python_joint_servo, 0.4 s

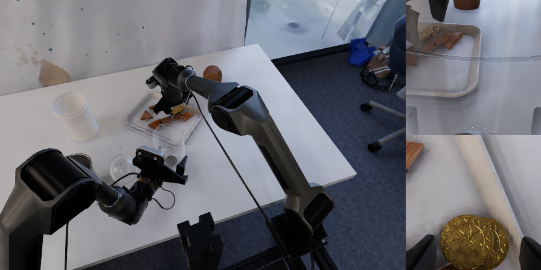R joints 17 141 -119 -13 62 9, 506 -116 33, 26 -14 -96, 31 -93 22, 59. L joints -59 123 -38 -15 -63 0, 300 -44 53, 71 -61 -34, -65 -76 0, 82. Camera -119 -6 718, 56 -19 -81, -31 -95 0
right.servo_j([0.303, 2.467, -2.084, -0.235, 1.087, 0.163])
right.gripper.move(0.059)
left.servo_j([-1.032, 2.146, -0.664, -0.269, -1.097, -0.002])
left.gripper.move(0.082)

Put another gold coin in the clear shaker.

right.servo_j([0.311, 2.485, -2.072, -0.253, 1.057, 0.182])
left.gripper.move(0.072)
